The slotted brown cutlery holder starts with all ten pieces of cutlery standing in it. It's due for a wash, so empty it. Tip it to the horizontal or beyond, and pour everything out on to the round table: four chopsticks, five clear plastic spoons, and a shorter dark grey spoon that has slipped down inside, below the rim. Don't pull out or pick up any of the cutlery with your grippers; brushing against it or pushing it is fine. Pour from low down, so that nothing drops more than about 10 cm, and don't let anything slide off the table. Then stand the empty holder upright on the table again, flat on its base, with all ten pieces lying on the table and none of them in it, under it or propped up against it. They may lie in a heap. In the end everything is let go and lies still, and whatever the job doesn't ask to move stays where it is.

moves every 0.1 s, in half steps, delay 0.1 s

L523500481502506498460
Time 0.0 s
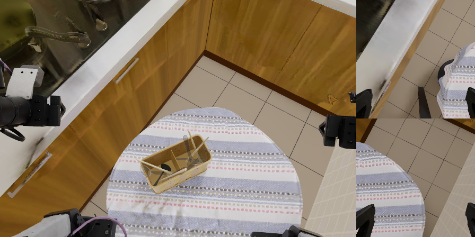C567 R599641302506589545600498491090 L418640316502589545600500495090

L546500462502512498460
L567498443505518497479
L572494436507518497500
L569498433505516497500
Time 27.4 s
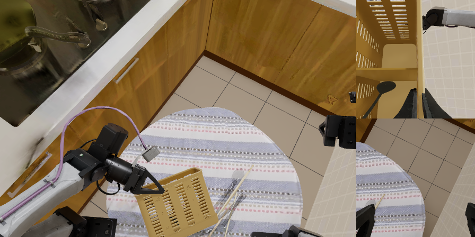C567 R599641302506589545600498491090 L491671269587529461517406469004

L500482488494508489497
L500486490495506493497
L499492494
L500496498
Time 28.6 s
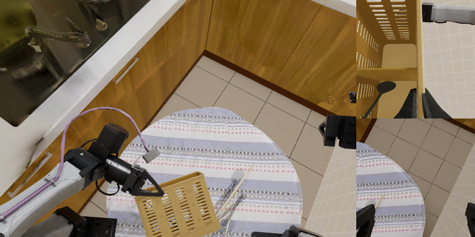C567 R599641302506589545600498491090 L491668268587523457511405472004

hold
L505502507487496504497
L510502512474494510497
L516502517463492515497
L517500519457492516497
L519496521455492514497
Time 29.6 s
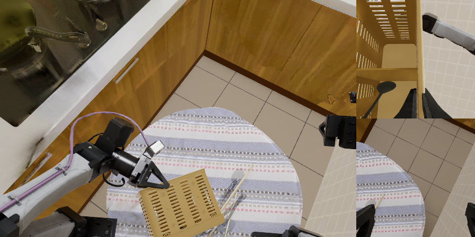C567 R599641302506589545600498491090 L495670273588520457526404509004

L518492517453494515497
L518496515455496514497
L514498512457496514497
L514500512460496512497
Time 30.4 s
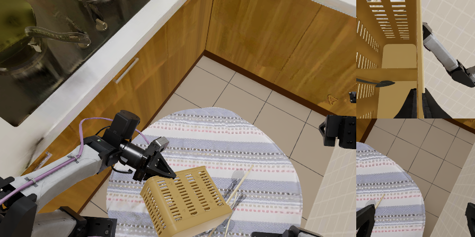C567 R599641302506589545600498491090 L499670278588516456536417543004

L513506510464498513497
L513504510466498511497
L513504510466498511497
L513504510464498511497
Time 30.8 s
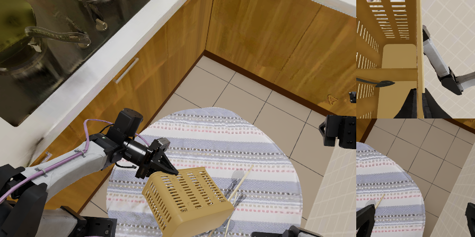C567 R599641302506589545600498491090 L500672281589515456540427556004

L513504510464498513497
L513504510464498513497
L512502512464498513497
L513502510464500513497
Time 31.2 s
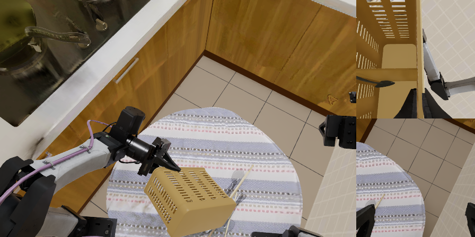C567 R599641302506589545600498491090 L502673283589513456543439567004

L512504512464500513497
L511506510466498513497
L509508507466498513497
L507506505472500510497
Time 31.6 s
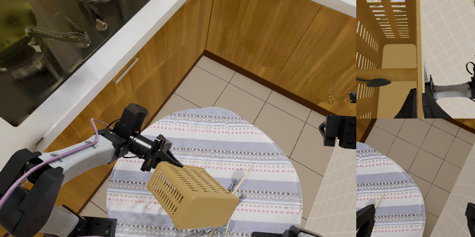C567 R599641302506589545600498491090 L504674286589512456545454577004

L507510505472500510497
L507510507472500510497
L505508505474500510497
L504504503481500507497
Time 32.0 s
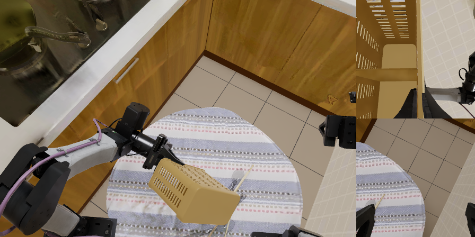C567 R599641302506589545600498491090 L505675287589511455546464581004

L502502498485500504497
L501502496490500502497
L501504494491502503497
L497508491491502503497
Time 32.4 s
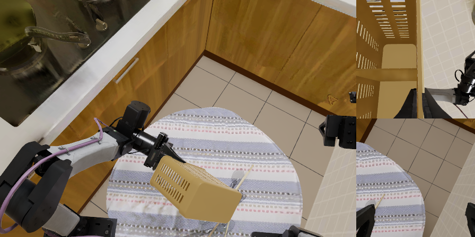C567 R599641302506589545600498491090 L505674288589511455545466582004

L497510491491502503497
L497508493493500503497
L499506494
L499504494
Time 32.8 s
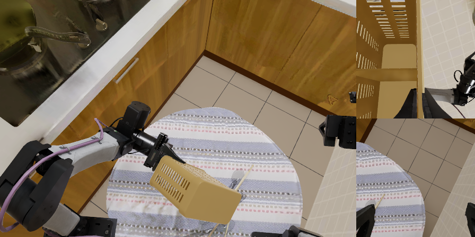C567 R599641302506589545600498491090 L505675288589510455546469583004

L499502496
hold
hold
hold
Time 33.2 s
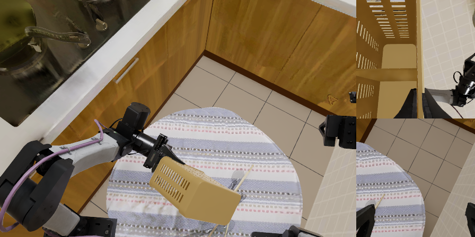C567 R599641302506589545600498491090 L505676287589510455546471584004

L514486504518500501497
L529474508534498501497
L540460514548498503497
L545450523558496503497
L543450527562496503497
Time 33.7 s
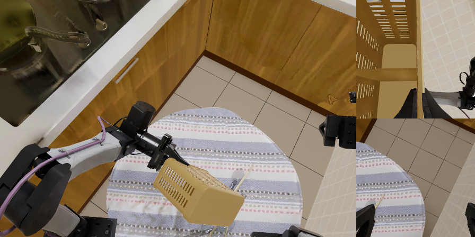C567 R599641302506589545600498491090 L510671287588516455548458577004

L539458526562494505497
L535466523562496507497
L533466525563496510497
L532466527566498508497
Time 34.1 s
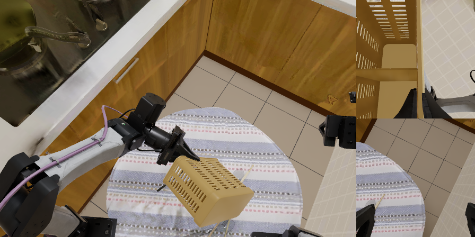C567 R599641302506589545600498491090 L516666289587529460549441563004

L530468527566498508497
L528472527568500508497
L528476527568502506497
L528472530568504506497
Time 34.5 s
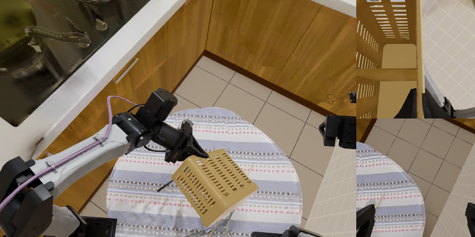C567 R599641302506589545600498491090 L521663290585540465553429547004

L527474532568504506497
L529474533570506506497
L529478535570506508497
L527482534567508510497
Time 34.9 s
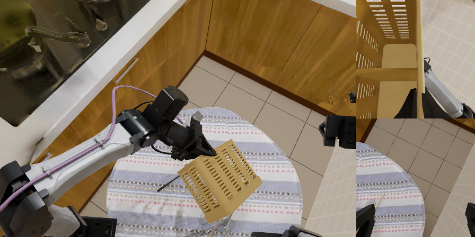C567 R599641302506589545600498491090 L525659291583550473555420523004

L527484538567506512497
L525488538567508512497
L525488538569508512497
L525488538569510512497
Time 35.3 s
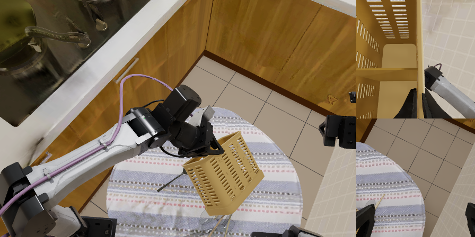C567 R599641302506589545600498491090 L530657292579559482559420498004

L524488540569510512497
L524490540569512512497
L522492542569512512497
L522494542571512513497
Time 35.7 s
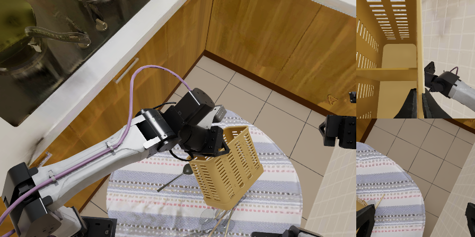C567 R599641302506589545600498491090 L534658293574567492562428470004

L522494542571512513497
L524494542571512513497
L526494544571512513497
L525496546571514513497
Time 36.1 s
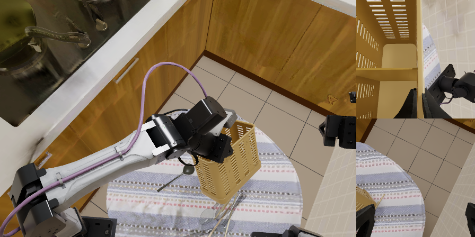C567 R599641302506589545600498491090 L536660293569572500563440451004

L525496546573514513497
L525494546573514511497
L527492547571512509497
L527494549568512508497
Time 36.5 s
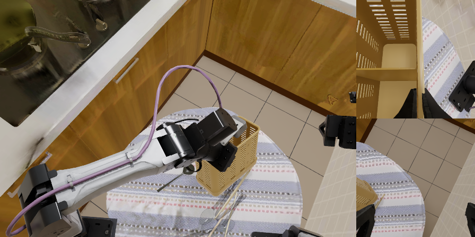C567 R599641302506589545600498491090 L538664293563577510561459432004

L525504548565510510497
L519516545561508511497
L516520543557506511497
L516526541551504510497
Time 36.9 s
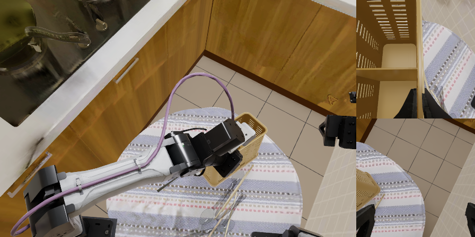C567 R599641302506589545600498491090 L541668294561577520555478419004

L516524543548502505497
L516512543542500502497
L514508543535496499497
L514502543529494496497
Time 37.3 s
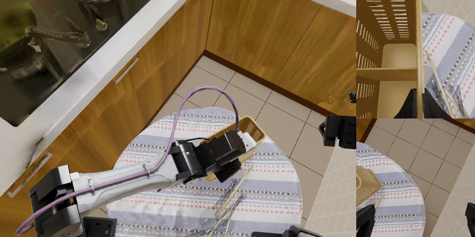C567 R599641302506589545600498491090 L542675294558577526551490414004

L510506540525494496497
L508508538525494498497
L507506535522492499497
L503508533520492501497
